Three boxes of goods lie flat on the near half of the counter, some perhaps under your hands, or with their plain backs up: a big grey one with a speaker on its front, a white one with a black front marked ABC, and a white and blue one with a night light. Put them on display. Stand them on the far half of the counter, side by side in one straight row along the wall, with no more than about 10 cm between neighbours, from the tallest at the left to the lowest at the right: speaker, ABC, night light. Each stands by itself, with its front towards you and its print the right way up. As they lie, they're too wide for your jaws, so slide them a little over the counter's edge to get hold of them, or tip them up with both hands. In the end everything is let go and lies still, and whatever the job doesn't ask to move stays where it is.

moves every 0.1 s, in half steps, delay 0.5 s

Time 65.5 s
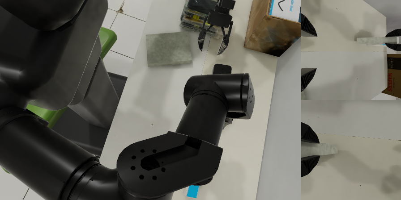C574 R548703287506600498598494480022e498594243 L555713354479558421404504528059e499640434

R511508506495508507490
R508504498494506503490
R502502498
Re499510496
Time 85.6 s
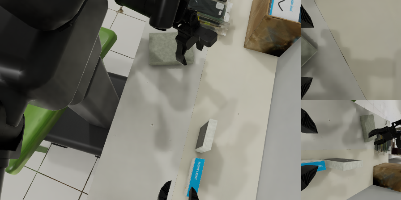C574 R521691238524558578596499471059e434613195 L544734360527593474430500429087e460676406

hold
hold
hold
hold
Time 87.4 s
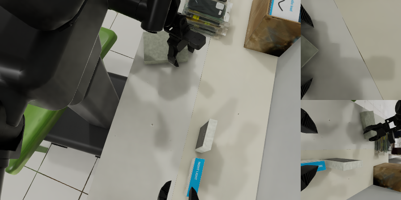C574 R521691238524558578596499471059e434613195 L534746364526593474430500429087e445675404

L449498522e457468529
L465496517
L487468507
L496442501
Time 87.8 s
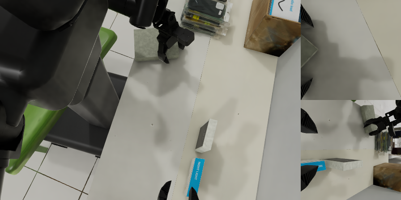C574 R521691238524558578596499471059e434613195 L525746367527593473430500429087e435671407

L491432504504504489500
L473438507508508480500
L448448516511510475500
L437454521513512471500e394388529
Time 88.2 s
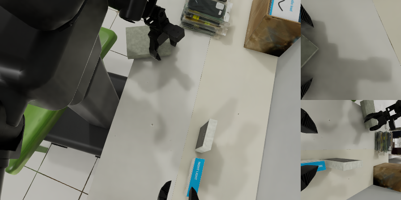C574 R521691238524558578596499471059e434613195 L517744371526593474430499428087e427666411

L428464526515512473494e400366532
L426468529517512472494
L449482518509506486495
L447490519509508486495
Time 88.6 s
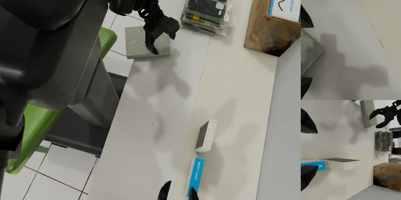C574 R521691238524558578596499471059e434613195 L515732372535591477428510431087e421659414

L452478524513512473500e482394532
L425488531517512474495e491386536
L426490529517512472500
L428498526515512473495
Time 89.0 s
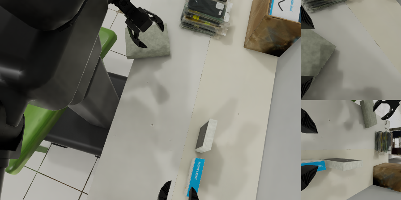C574 R521691238524558578596499471059e434613195 L502725377552584482427532439082e402634419

L430502528515514475500
L436506525515514473495e512482518
L441510524515512473500e511500514
L445516521515514473495
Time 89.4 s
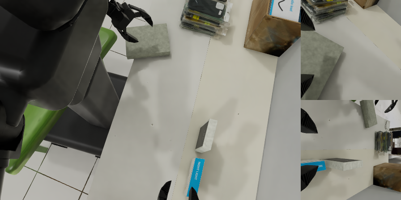C574 R521691238524558578596499471059e434613195 L494720381568572485433553448078e399618423

L453518519515514471500
L461526520517512470500
L467530517516512468500
L474534513514512469500
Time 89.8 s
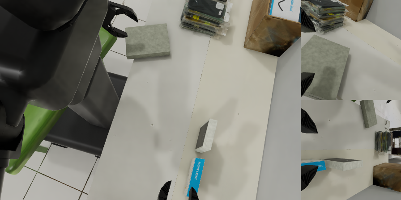C574 R521691238524558578596499471059e434613195 L482719386581557486443572461073e399611425

L478538514515512471500
L488544511514512469500
L493548507514512469500
L500532502509506482500
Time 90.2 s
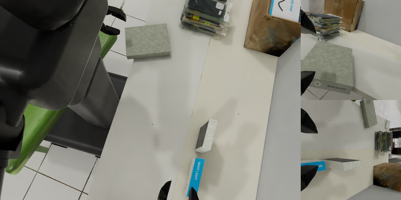C574 R521691238524558578596499471059e434613195 L473722390591539484458587475070e400617424

L504528501507504486500
L504526499509506484500e527552493
L508530500507506484500e531554492
L508524498506506487500
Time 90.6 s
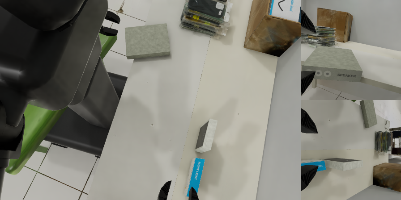C574 R521691238524558578596499471059e434613195 L468730393596517477480597489070e403633421

L506518501504504491500
L506514499503502493500
L506512499504502491500
L506514497504504491500
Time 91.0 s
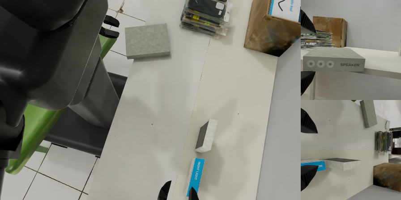C574 R521691238524558578596499471059e434613195 L468735394596508475490599495070e407644418

L508516498504504491500
L506510499503502493500
L506504499
hold
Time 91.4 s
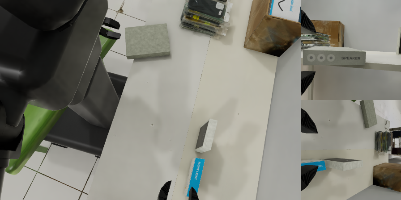C574 R521691238524558578596499471059e434613195 L469738394596504473495600498070e410649416

hold
hold
hold
hold
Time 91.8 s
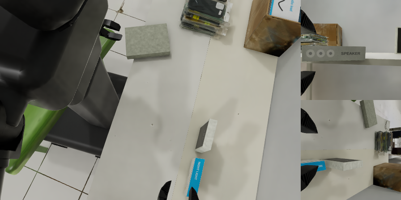C574 R521691238524558578596499471059e434613195 L469740394596500471500600500070e413654414

hold
hold
L511500496
L520500490
L540500484500500500492
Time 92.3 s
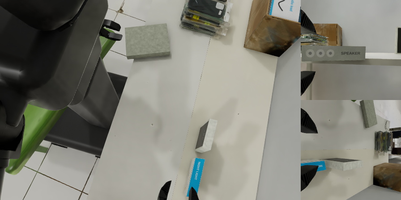C574 R521691238524558578596499471059e434613195 L470740394596500471500600500070e413654414

L553500479500500500492
L559498478500500500489
L555498479500500500493
L536498487
L527500491
L525502491
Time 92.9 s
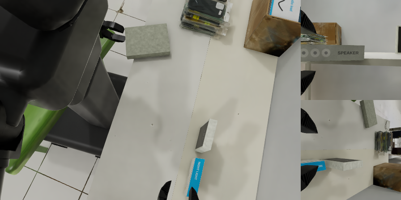C574 R521691238524558578596499471059e434613195 L475740391596501471499600500066e413654414

L519500494500500498460
L508498498500500498460
L500500500500500500460
L500500500500500502469
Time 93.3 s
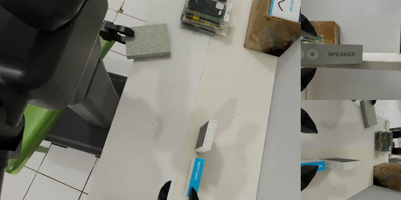C574 R521691238524558578596499471059e434613195 L484740387596501471499600500058e415655414

L500500500500500500472
L498500502500500500473
L498500502500500500473
L500494500
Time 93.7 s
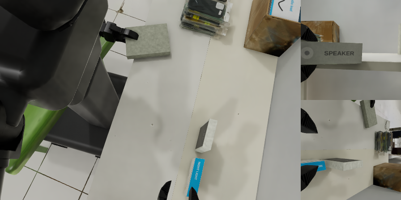C574 R521691238524558578596499471059e434613195 L487740386596500471500600500029e415656414

L500488500
L500476500
L500468502
L500470500e494476522
